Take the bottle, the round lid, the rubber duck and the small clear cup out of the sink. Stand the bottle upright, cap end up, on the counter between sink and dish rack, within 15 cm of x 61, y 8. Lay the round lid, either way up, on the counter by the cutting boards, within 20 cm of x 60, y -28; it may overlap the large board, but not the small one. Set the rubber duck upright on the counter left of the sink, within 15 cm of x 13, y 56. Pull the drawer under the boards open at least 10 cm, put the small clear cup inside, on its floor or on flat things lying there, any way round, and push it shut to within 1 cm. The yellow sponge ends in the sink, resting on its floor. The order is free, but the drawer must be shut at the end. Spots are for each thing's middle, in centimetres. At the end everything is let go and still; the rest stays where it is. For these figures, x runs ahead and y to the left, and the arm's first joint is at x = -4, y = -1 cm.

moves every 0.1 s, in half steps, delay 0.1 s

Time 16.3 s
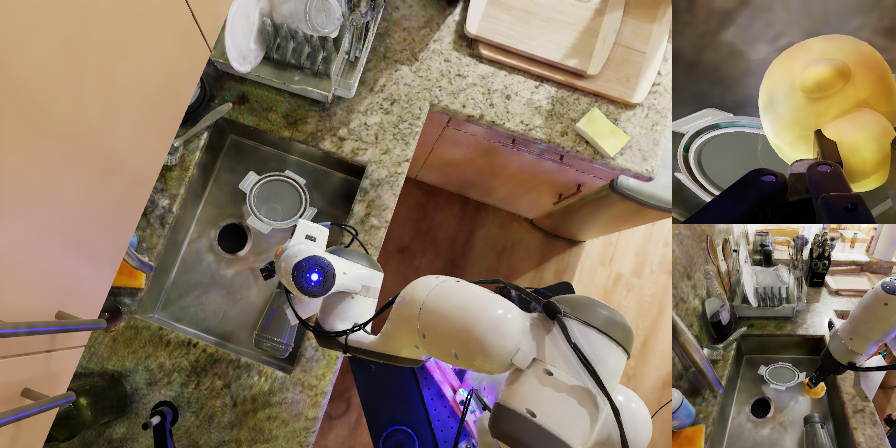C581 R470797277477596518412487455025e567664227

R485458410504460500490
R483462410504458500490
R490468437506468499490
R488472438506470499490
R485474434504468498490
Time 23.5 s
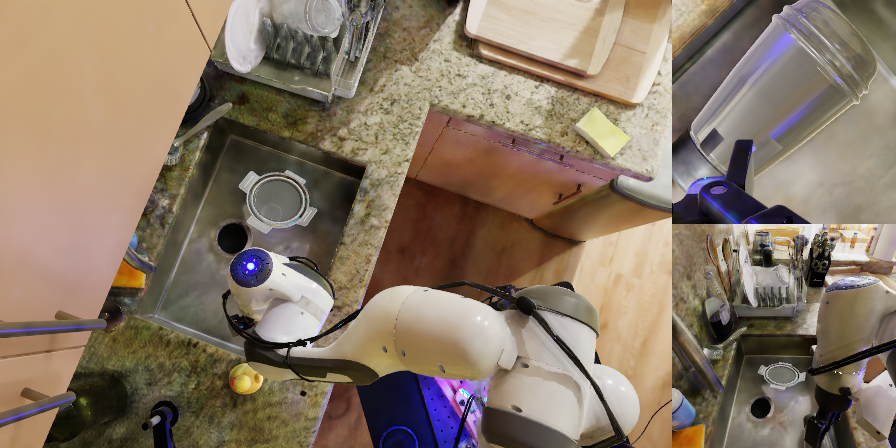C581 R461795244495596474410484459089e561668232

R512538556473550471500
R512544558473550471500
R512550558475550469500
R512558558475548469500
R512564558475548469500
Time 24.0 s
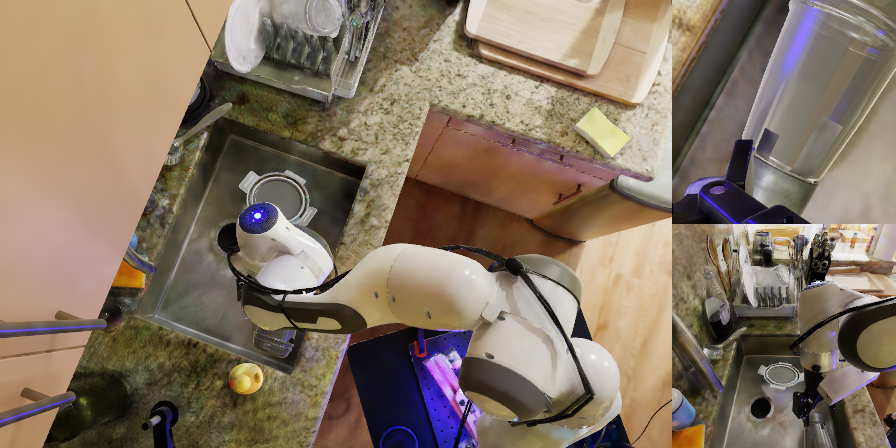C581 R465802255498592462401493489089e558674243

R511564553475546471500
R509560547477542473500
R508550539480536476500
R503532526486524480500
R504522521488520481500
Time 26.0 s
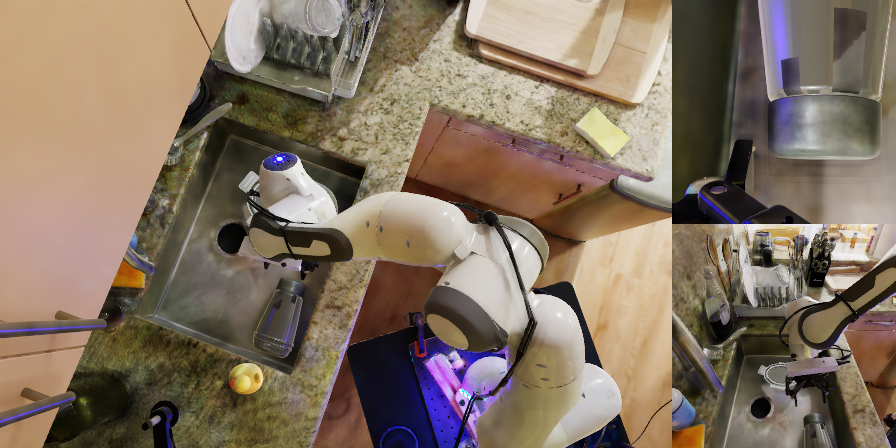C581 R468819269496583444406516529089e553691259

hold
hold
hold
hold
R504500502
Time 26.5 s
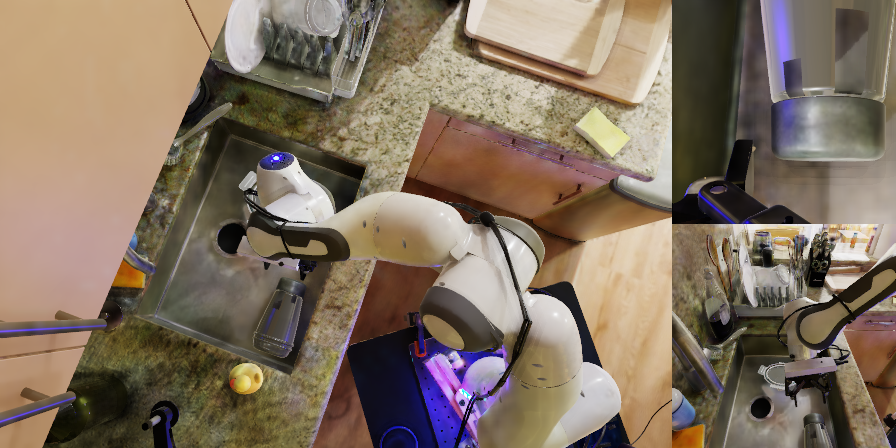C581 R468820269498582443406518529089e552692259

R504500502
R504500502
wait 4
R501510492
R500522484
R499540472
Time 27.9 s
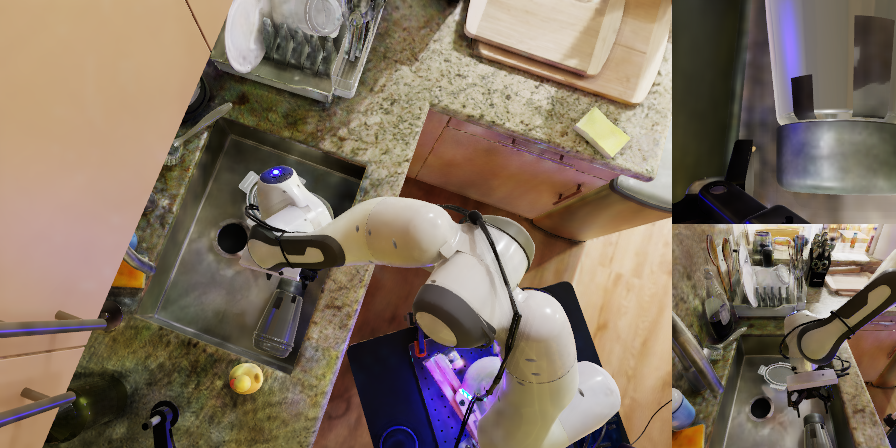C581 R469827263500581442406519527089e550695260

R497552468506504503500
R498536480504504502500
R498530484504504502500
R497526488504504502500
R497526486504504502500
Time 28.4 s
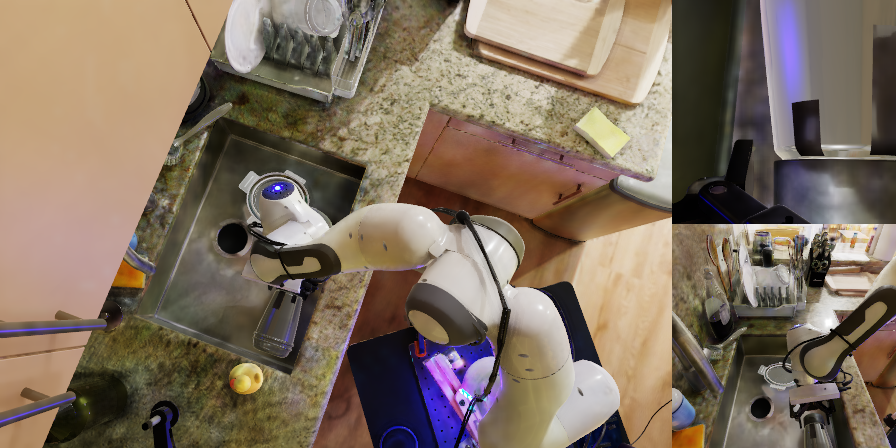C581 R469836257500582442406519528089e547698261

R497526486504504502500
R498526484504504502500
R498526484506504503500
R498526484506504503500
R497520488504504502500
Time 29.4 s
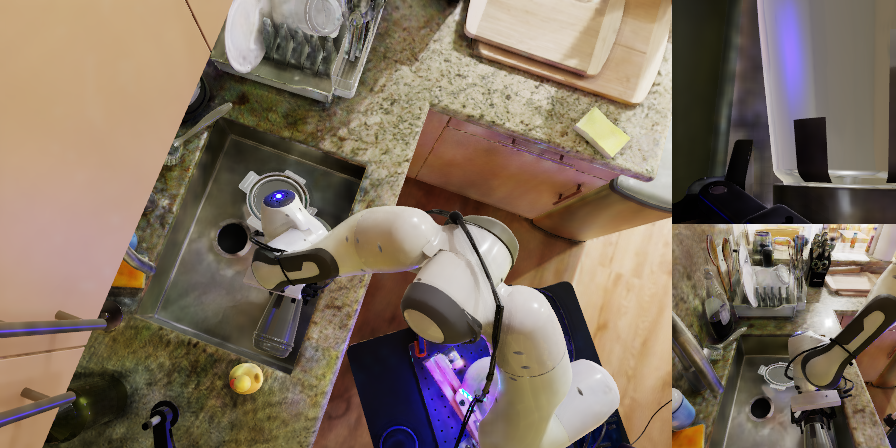C581 R469840254500582442406519528089e546700261

R498506496
R499504494
hold
hold
R500496502
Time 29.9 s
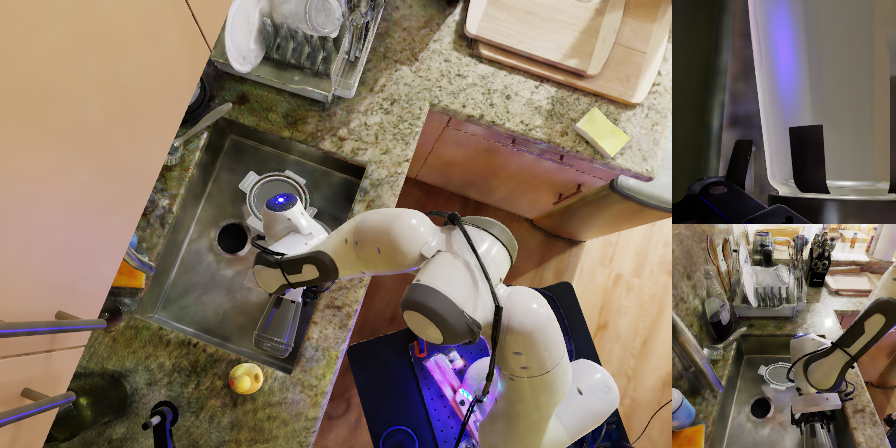C581 R468842254498583444406518530089e546700261

R502494502
R502494502
R502494502
R502494502
R502496500
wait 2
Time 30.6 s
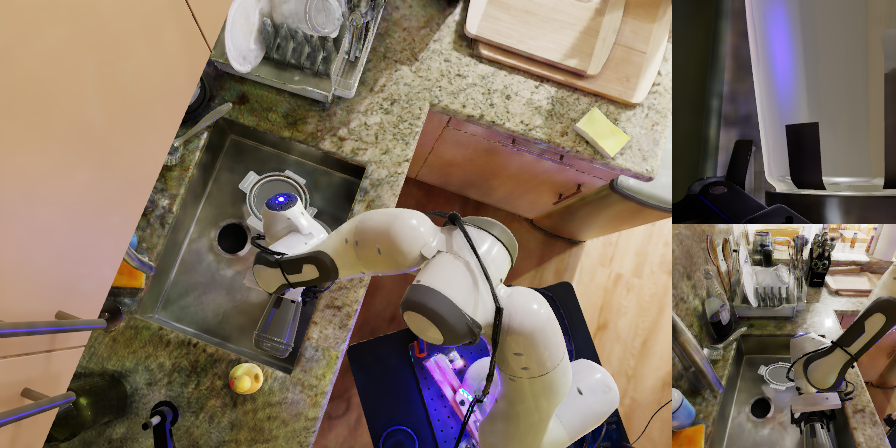C581 R468841254498583444406518530089e546700261

hold
hold
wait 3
R500500500500500500460
R500500500500500500460
R500500500500500500460
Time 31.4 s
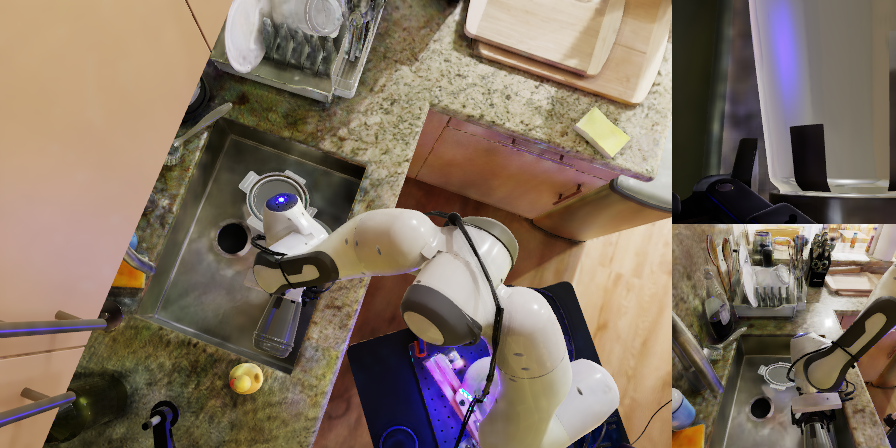C581 R468841254498583444406518530081e546700261

R500500500500500500460
R500500500500500500460
R500500500500500500460
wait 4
R505472509506500497490
R510446517515502495490
R517404530525502491490
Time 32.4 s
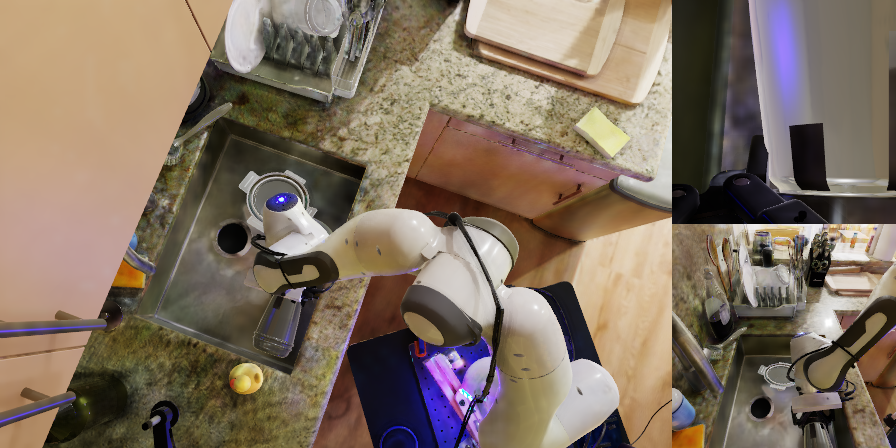C581 R468841254498583444406518530076e546699261

R524372537531504487490
R532350541538506484490
R542342542542504482490
R551344549544504478490
R559352556544506478490
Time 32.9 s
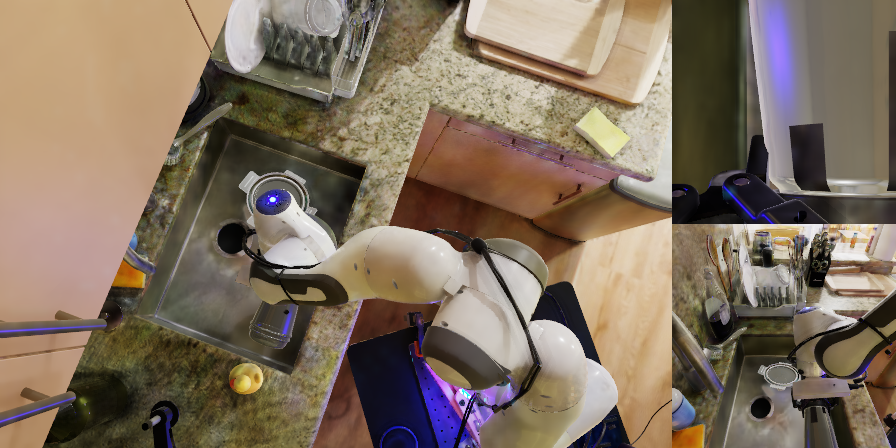C581 R470819262501592461408516535076e551682247

R565364569547506477490
R568376579547508477490
R573390592549508475490
R574400598549508475490
R576412606551508475490
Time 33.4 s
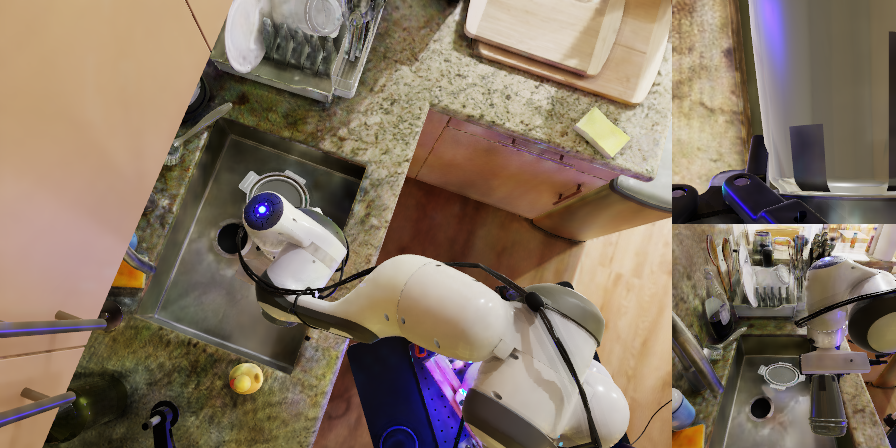C581 R480794277512599489411516543076e560668231

R575418612551508475490
R575422614551508475490
R575424616551508475490
R566432605544506478490
R555440594540506480490
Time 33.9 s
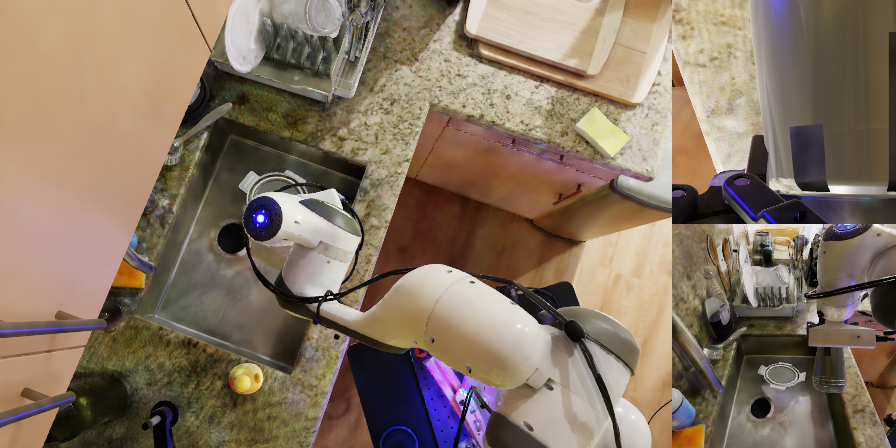C581 R494779298525595518415513551076e566663225

R548446585538506482490
R530462561528504485490
R530466563527504487490
R531466572530504485490
R537460586534504483490
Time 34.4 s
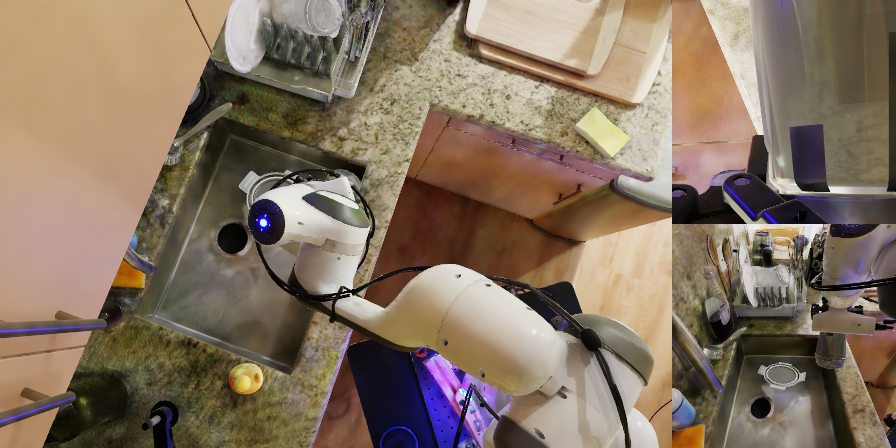C581 R503771311534588534417511555076e569662223

R527468567527504487490
R527472571527504487490
R530474579530504485490
R535472592534504483490
R525482575526502487490
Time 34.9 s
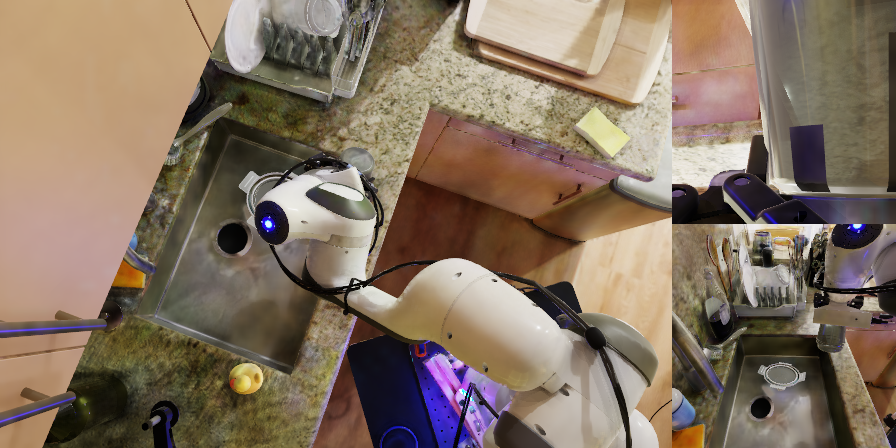C581 R511766323541579546419507559076e569662224

R524492579526502485490
R525498585528504485490
R532502598532504483490
R520504582526504487490
R519508586526504485490
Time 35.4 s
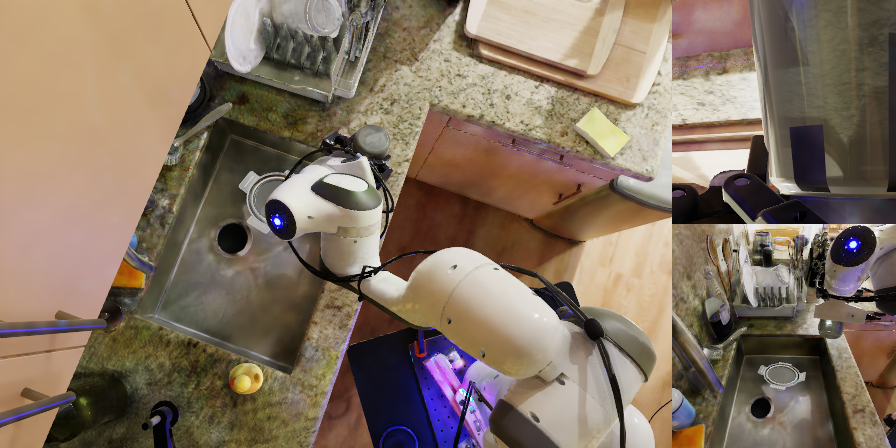C581 R520763334548567557421505561076e568663226

R521506593528502485490
R526506601532502483490
R517508588526502487490
R512520580523502488490
R505524571519502490490
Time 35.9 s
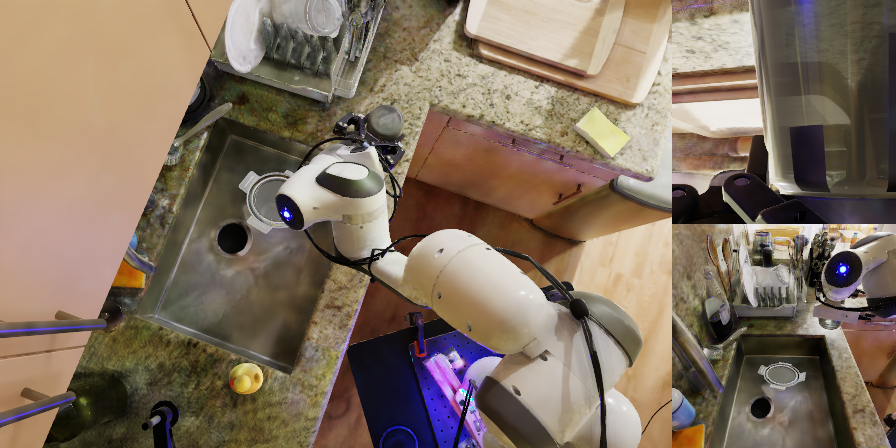C581 R527765346553555564422502563076e566666231

R501526564519502490490
R500526560517500492490
R493526550513500493490
R488526539511500495490
R485524533508498497490
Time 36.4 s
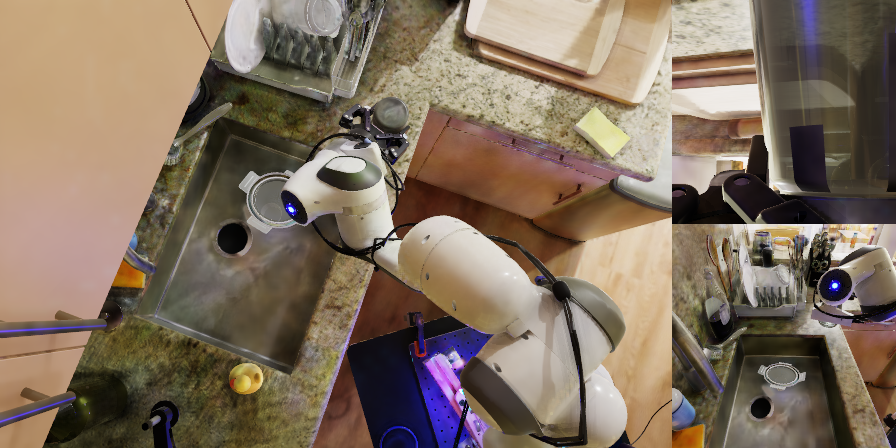C581 R531768352556550566423501564076e563669236

R483522530508498497490
R483522528508498497490
R483522528508498497490
R483520528506498497490
R483514528506498497490
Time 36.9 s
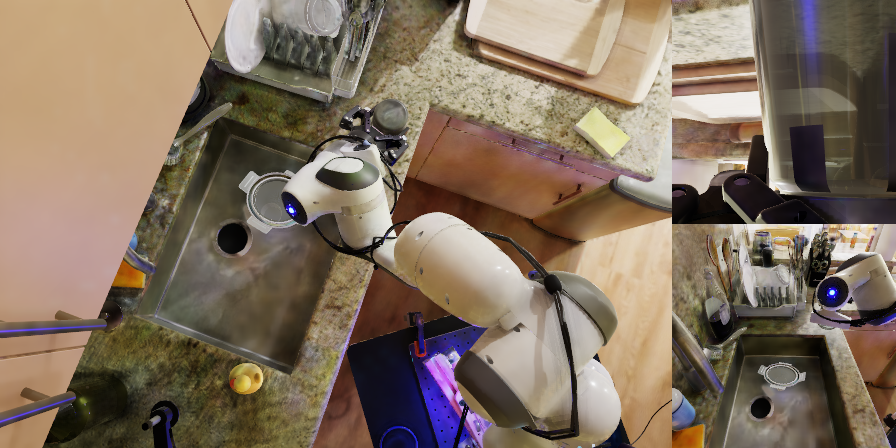C581 R531772353557549566424501565076e561670238

R483510528506496497490
R483506528506496497490
R483504528508496497490
R483504526506498497490
R483506526506498499490
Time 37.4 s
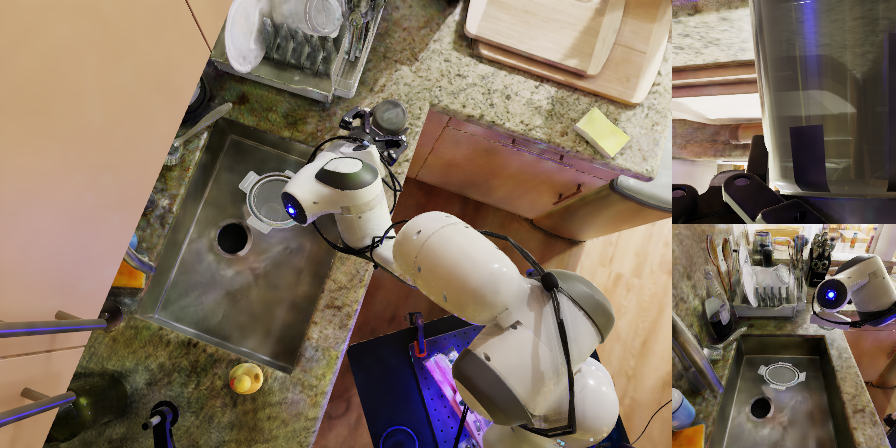C581 R531773353557548567423501564076e560671238

R486506523
R490506517
R495504510
R496502502
R498502496
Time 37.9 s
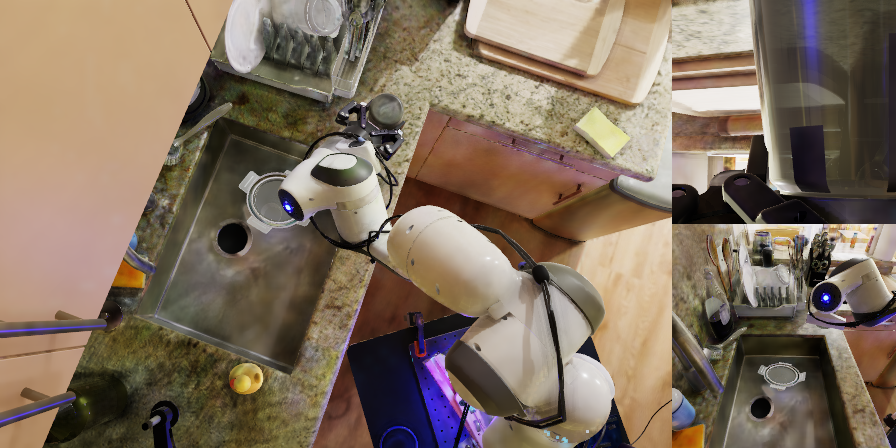C581 R529774357557546568423500564076e559673241

R501502494
R501502494
R501502494
R501502494
R501502494
R501502494
R503502494
R503502494
R502502496
R502502496
R502502496
R502502496
R502502496
R502502496
R502502496500500500514
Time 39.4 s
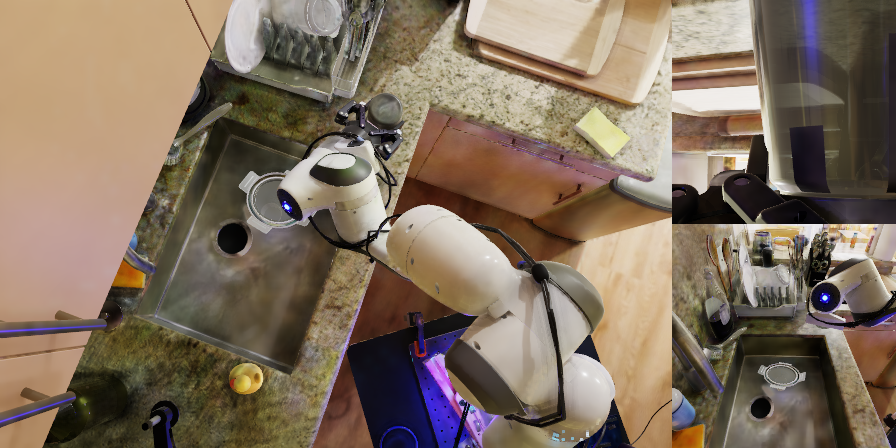C581 R528774357557546568423500564076e559673241

R502502496500500500513
R502502496500500500513
R500498500500500500506
R498492504
R497490506
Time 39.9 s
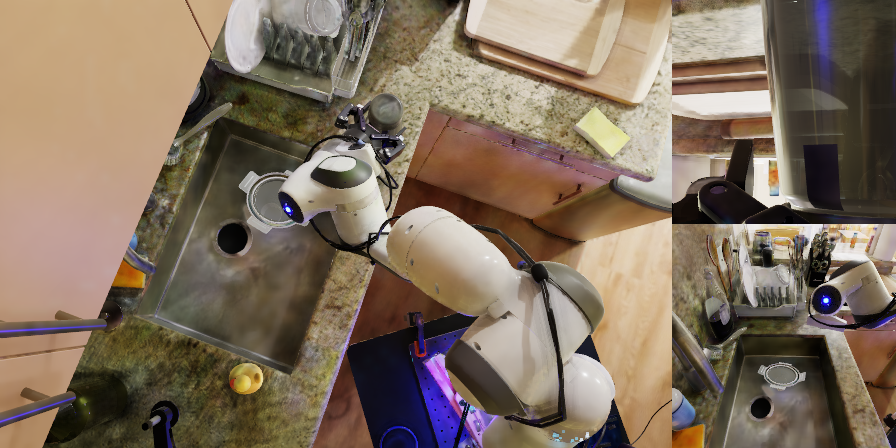C581 R529775355557546568423501564089e559673241

R497490506
R497494506
R497496506
R498500504
R498500504
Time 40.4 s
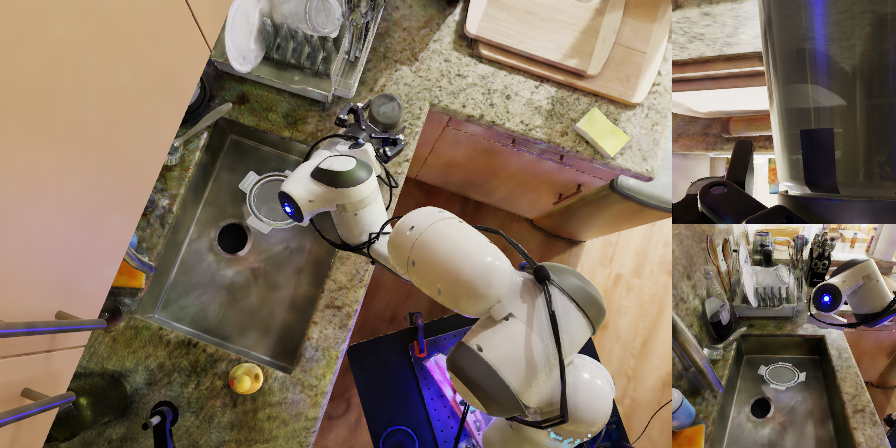C581 R529774356557546568423500564089e559672240

R482486484
R464474462
R466474462
R457466447
R456464439496500498500
R451462429
R464466440494502497500
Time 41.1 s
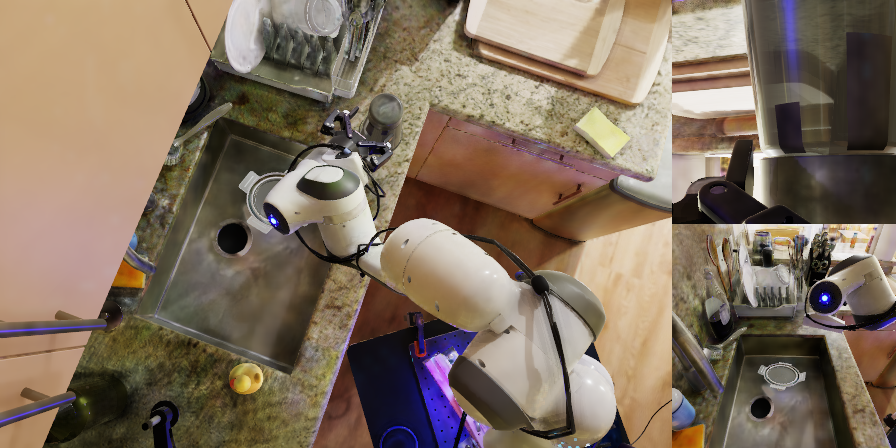C581 R520770349555547569422498563089e559671237

R458488441486500503493
R451510447477500510493
R449522451473498511495
R436536457470496517500
R428546460466494521500
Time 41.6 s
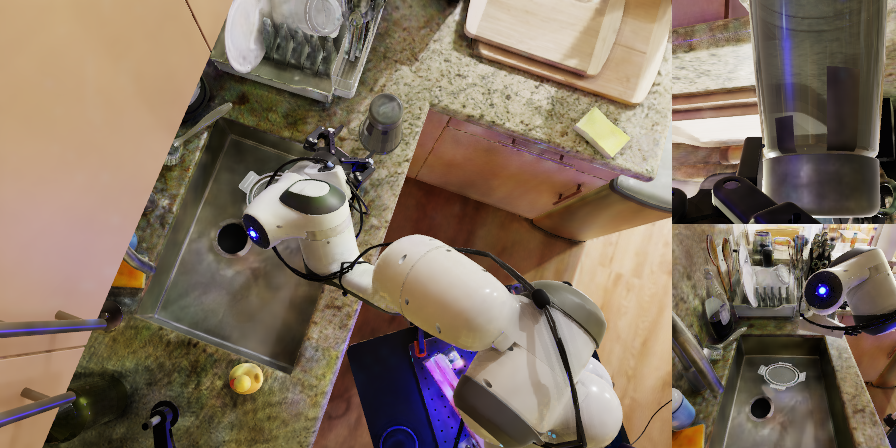C581 R511769338552557564423500563082e559669234

R435544469468496519500
R432550473468496521500
R428558475466494523500
R434558479468494521500
R430560479466494521500
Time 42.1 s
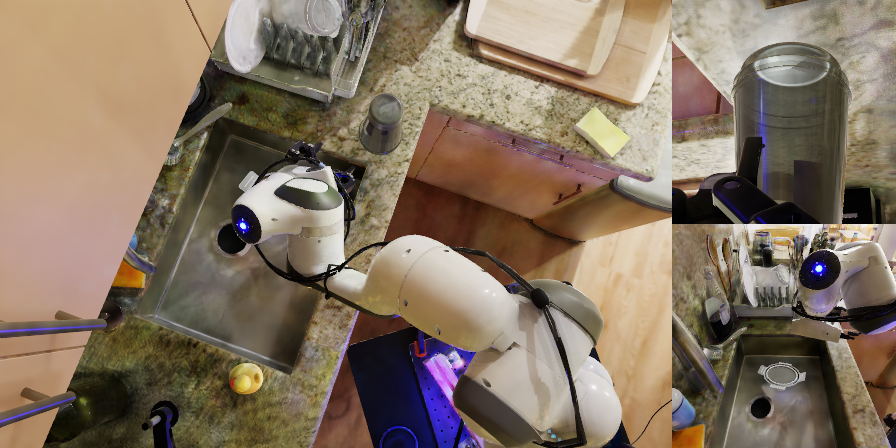C581 R499776330541574552421500562082e558670234

R424564476464496522500
R430558479468496519500
R426560476466494521500
R422564474466494523500
R428560477468494521500
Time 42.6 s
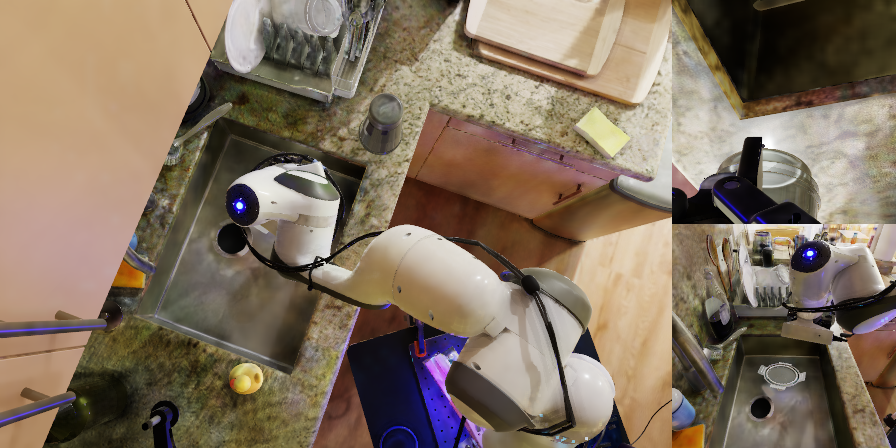C581 R488784324530588537420502560082e557672238

R426564476468494523500
R422566474465494525500
R428562477468496523500
R426564476466496523500
R422568474466496523500
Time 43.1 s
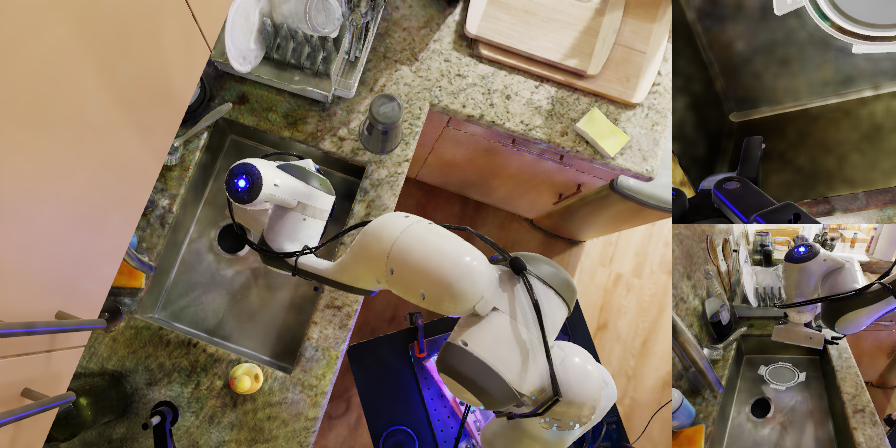C581 R476794318516597520418502557082e554677244

R426564476468494523500
R422568474466494523500
R424568474465496525500
R426566476468496523500
R443552486476496518500
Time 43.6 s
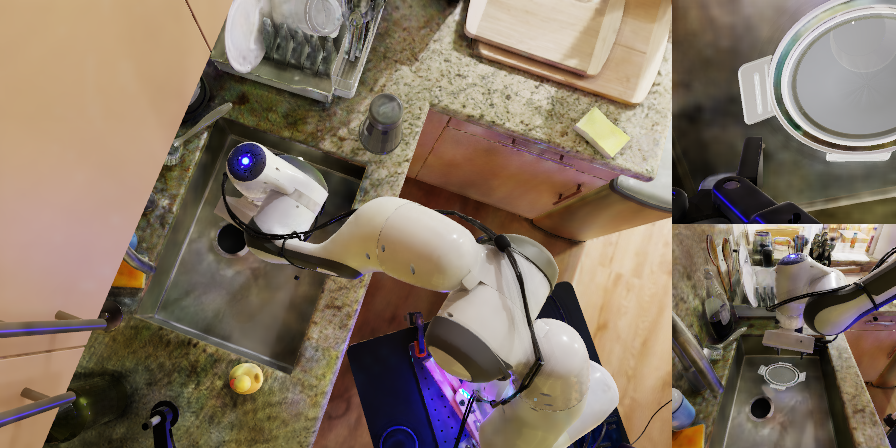C581 R464803311503600501417502555082e552684251

R451544489480498516500
R455538487482498514500
R457534486482498514500
R461532488483498512500
R465530490485498511500
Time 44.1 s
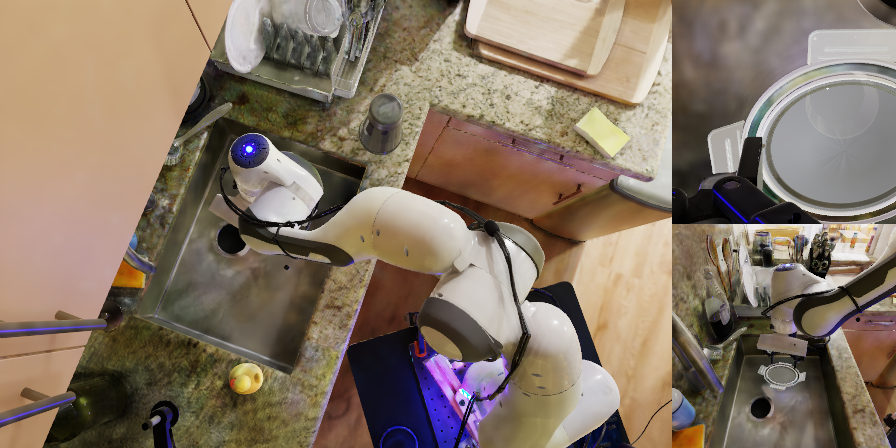C581 R457809308495599490416501554082e551690257

R469528493487498511500
R473526493487498509500
R475524491487498509500
R475524491489500509500
R479522494489500507500
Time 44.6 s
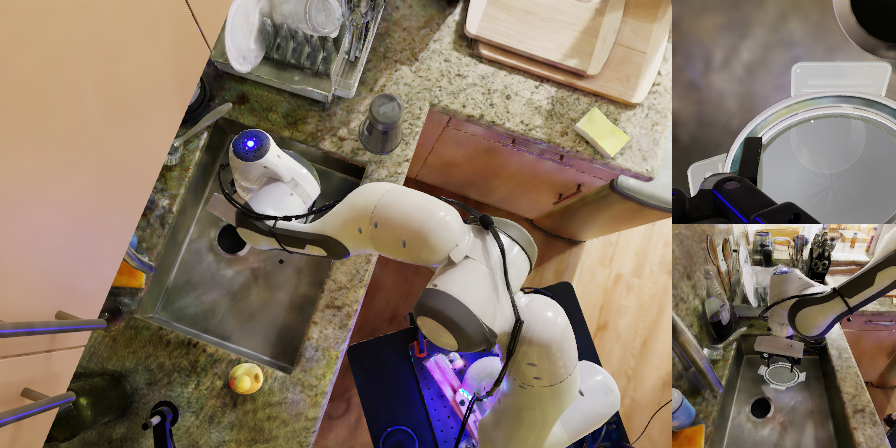C581 R453812307491598485415501553082e550693259

R484518496491500505500
R486514497493500505500
R490512497494500503500
R492512497496498504500
R492512497496498504500
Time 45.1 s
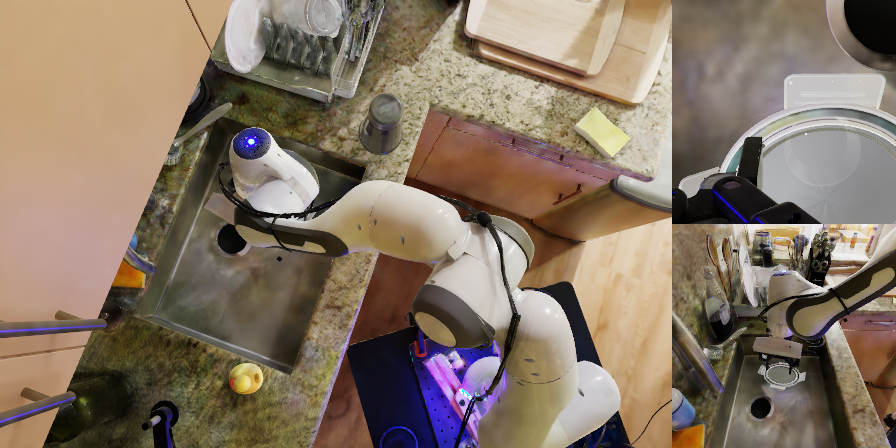C581 R452813306490598483415501553082e550695260

R494510497
R496508500
R496504500
hold
hold
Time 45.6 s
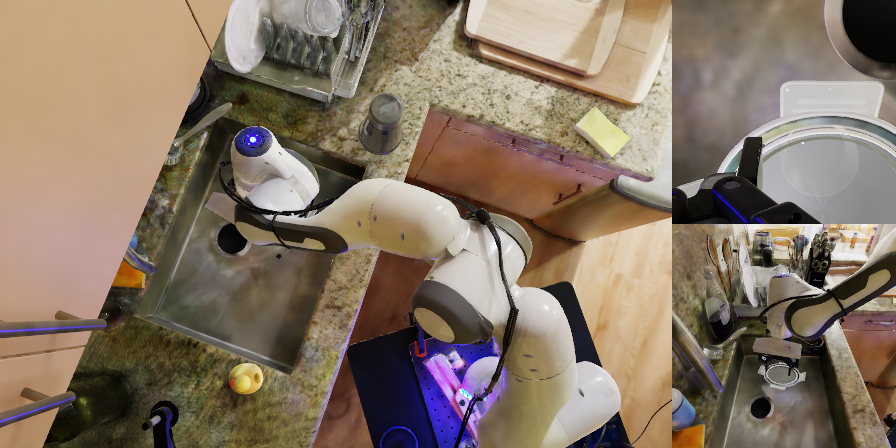C581 R451815306489597481415500553082e550697262

hold
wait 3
R503520494
R501542490
R499562486
R498570484
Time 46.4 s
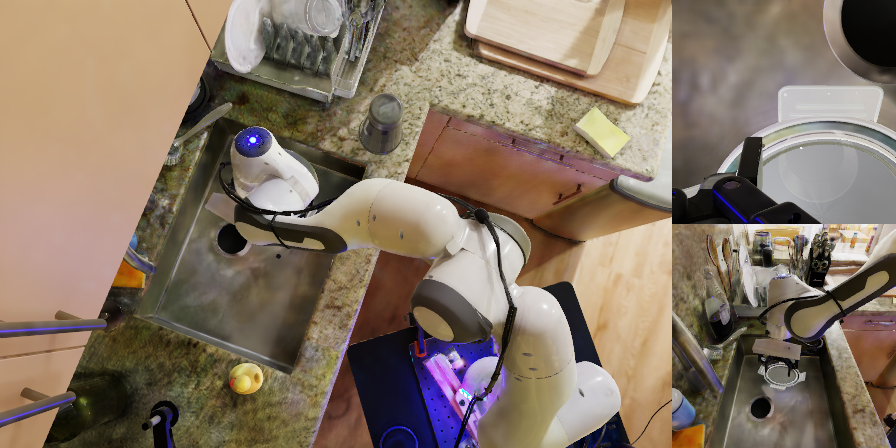C581 R450816305488597480415500553082e549698262

R499568486502498498500
R503552490
R504540496504496496500
R504532500506498497500
R504528502506498497500
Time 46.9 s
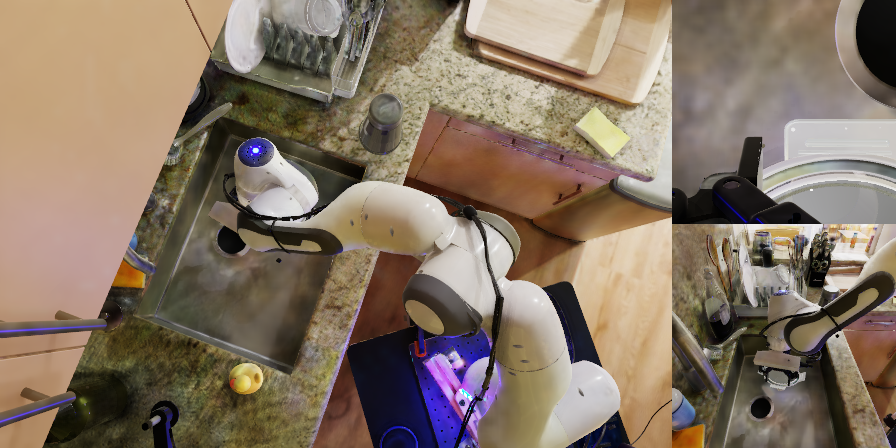C581 R450826302488597478415501553082e547703264

R502526504506498497500
R502528502506498497500
R502528504506498497500
R502528504506498497500
R501522506506498497500
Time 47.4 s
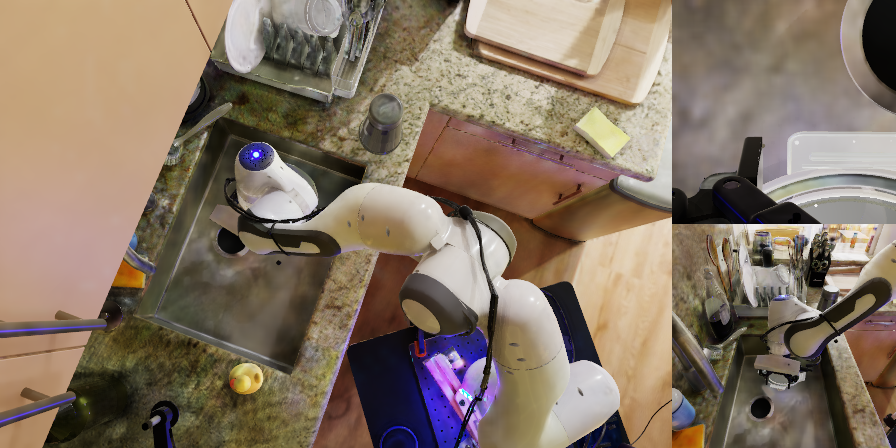C581 R449829301488597478415501552082e546704264

R503516508506498497500
R503512510506498497500
R503508512506498497500
R503508512506498497500
R503508510506498497500
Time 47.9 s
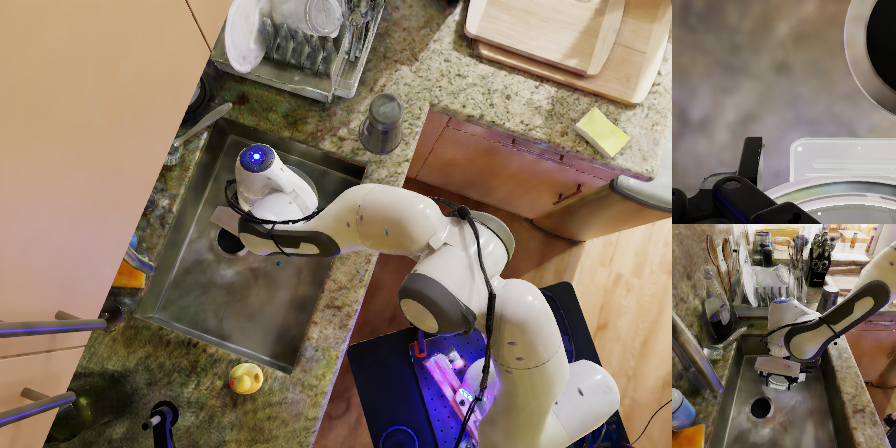C581 R449831301488597478415501552082e546705264

R501508508506498499500
R500506504
hold
hold
hold
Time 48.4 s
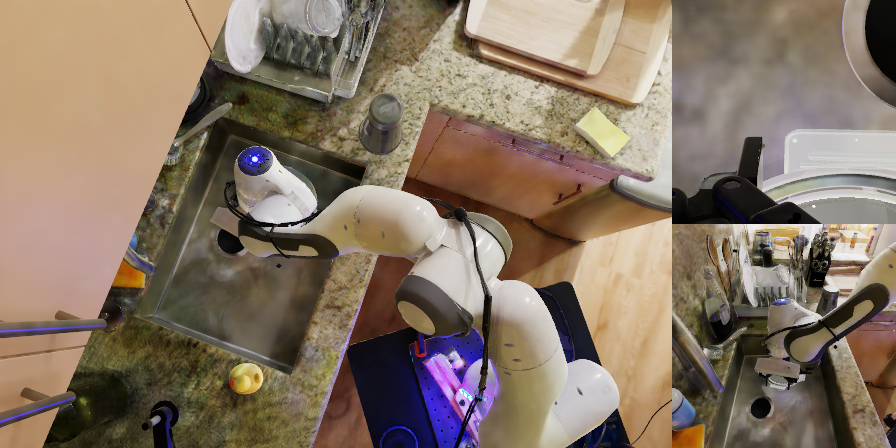C581 R449832302489597480414500551082e545705264

hold
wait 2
R500498498500502500460
R502498498500502500460
R502498498500502500460
R502498498500502498460
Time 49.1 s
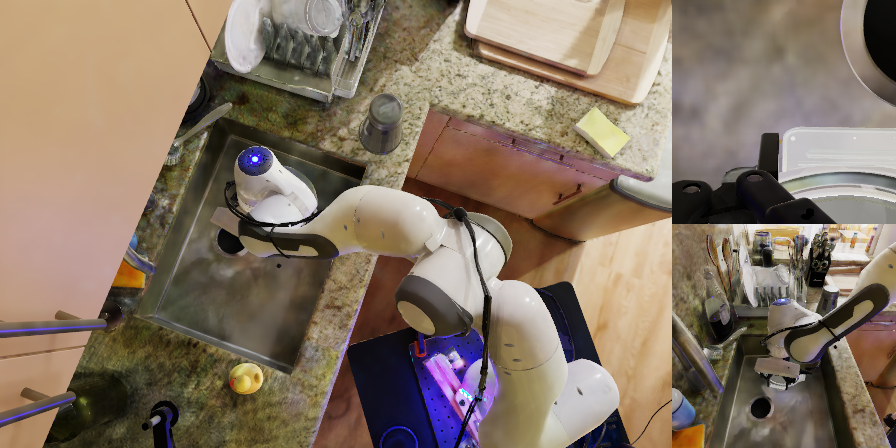C581 R449832302488597481414500551064e545705264

R502500498500500498460
R502500498500500500460
R502498498500500500460
R502498498500500500460
hold
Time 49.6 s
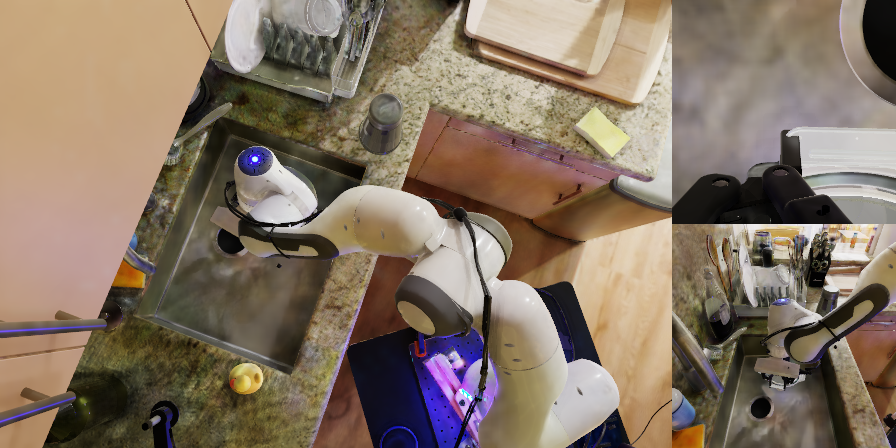C581 R449832302489598481414500552053e545704263

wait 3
R507470493506496497490
R511442489513492493490
R520398484521486488490
R526362481530482485490
R541340476534480481490
R553330471534478477490
R586342467532478477490
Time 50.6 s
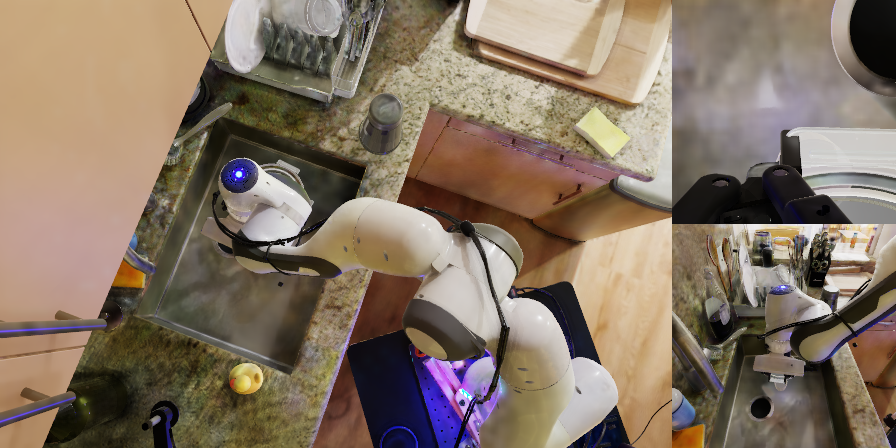C581 R449815301494600494410497543053e546692255

R610358465528476479490
R628402467520480484490
R636440470513482487490
R636466472507482491490
R601482480504486496490
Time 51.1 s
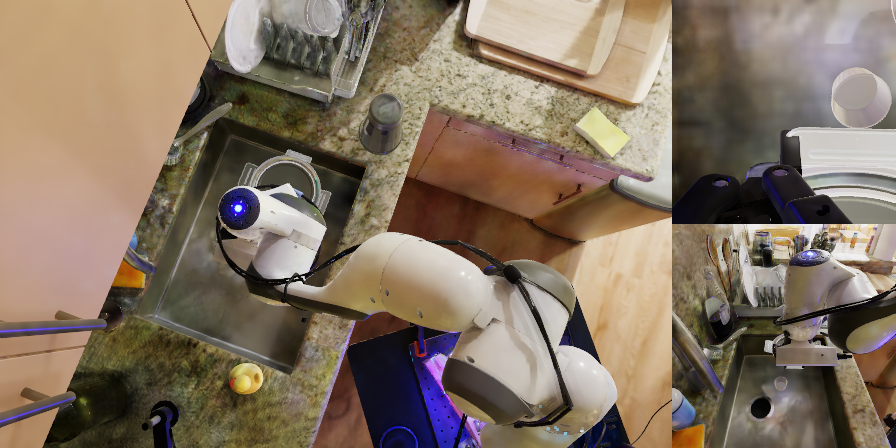C581 R464794295503600509406500533053e556674239

R592488481502486498490
R589488479500486500490
R593488475498484502490
R574486479498486504490
R576484480500486504490
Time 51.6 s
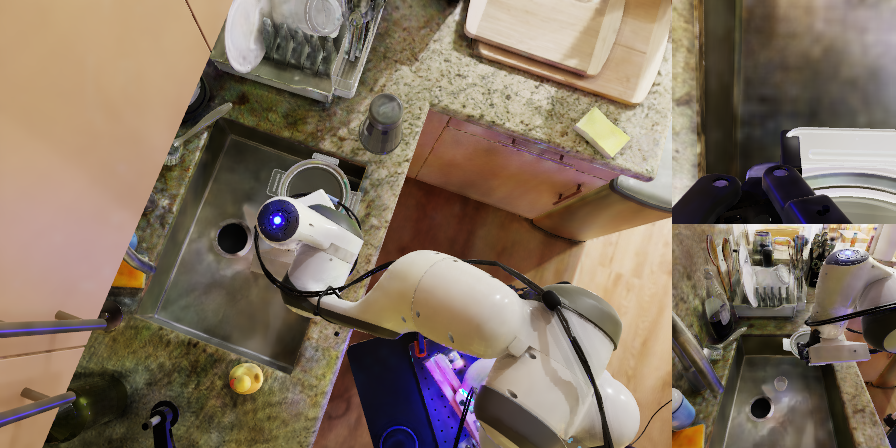C581 R482794293505599511404502527053e564666231

R581484478500486504490
R589484475500484502490
R572484479500486502490
R574482481500486502490
R576482480500486504490
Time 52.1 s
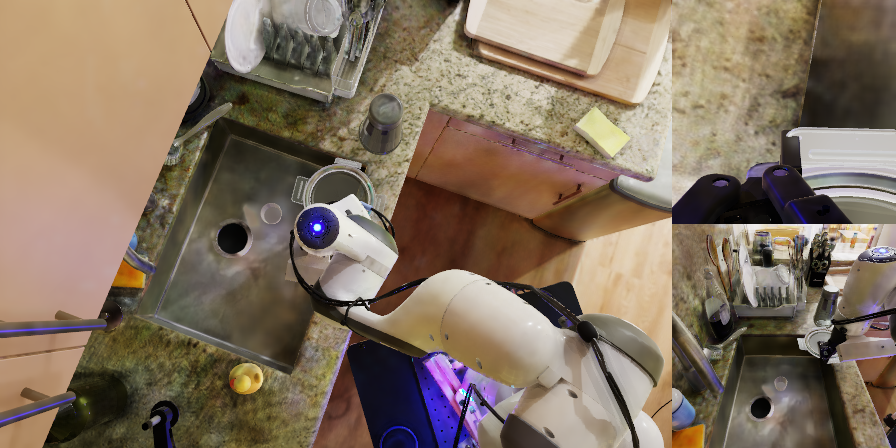C581 R497794289504599510402502521053e571661222

R587484479500484504490
R570484485502486504490
R572484483502486504490
R574484481502486504490
R584484480502484504490
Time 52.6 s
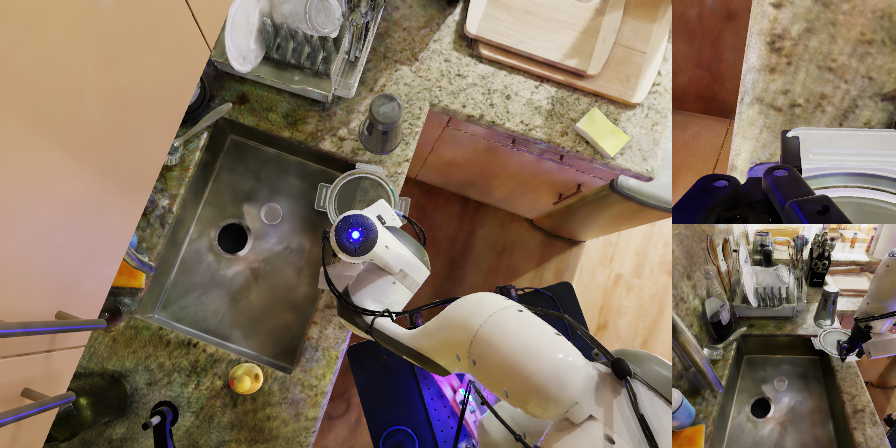C581 R511793286504599510401502516053e578659212

R568484487502486504490
R569484489502486502490
R573484489502484502490
R583484490502484504490
R565484493502486504490
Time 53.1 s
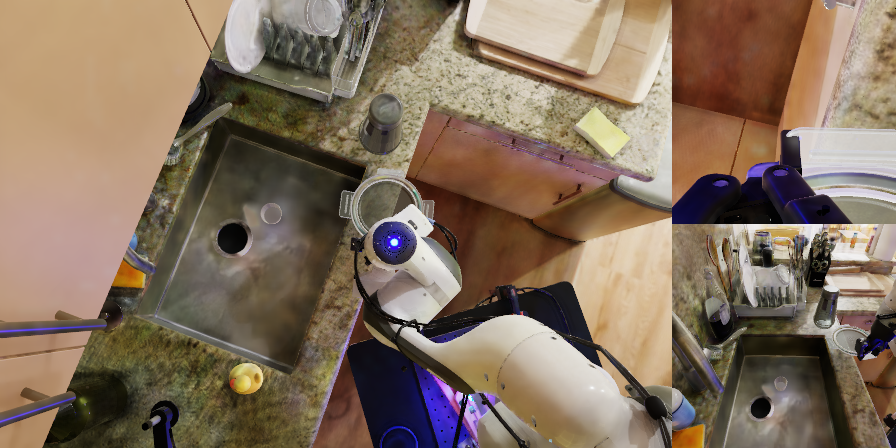C581 R526792283503599510401502510053e584658203

R568484501504484504490
R572484507504482504490
R581486512502482504490
R565488513502484504490
R564488523502484504490
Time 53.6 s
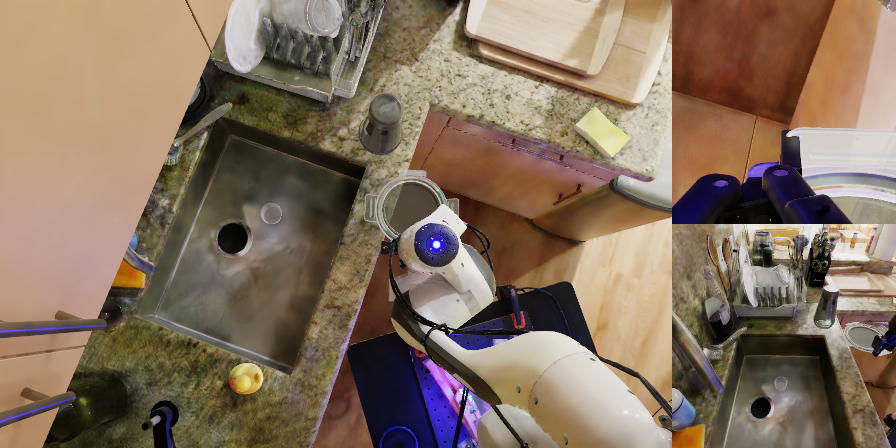C581 R541792282502599510400502504053e590658195

R565488533502482502490
R576490544502480502490
R560490540504482502490
R559492550504482500490
R558494560504482500490
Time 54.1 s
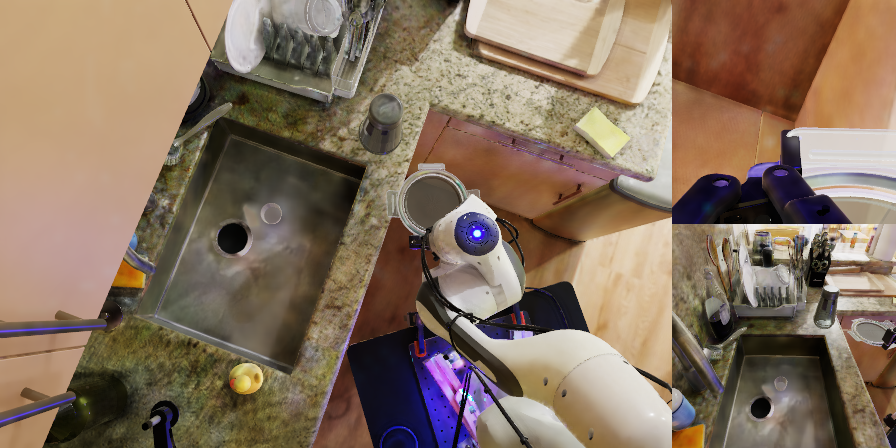C581 R554792286500600510400500497053e594658193

R565494573502480500490
R552496566502482498490
R546498579500482498490
R543500593500482498490
R545502607500480498490
